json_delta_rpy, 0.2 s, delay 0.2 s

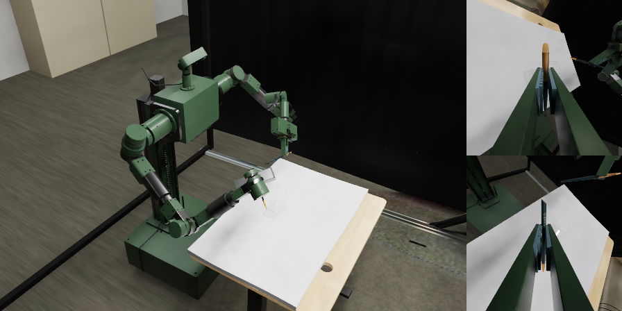R 524 -142 216, -24 67 -71, 73 61 32, 5. L 528 115 224, 38 -68 -63, -32 -74 60, 6. Base. Head 0 50. Camera 1131 -1346 1280, -43 71 -56, 86 52 0

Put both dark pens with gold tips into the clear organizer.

{"right": {"position": {"x": 2.1, "y": 6.5, "z": 3.8}, "rotation": {"roll": 1.8, "pitch": 2.9, "yaw": -1.0}, "grip": 0.00}, "left": {"position": {"x": 1.8, "y": -7.3, "z": 1.3}, "rotation": {"roll": 0.5, "pitch": -4.4, "yaw": -2.6}, "grip": 0.00}}
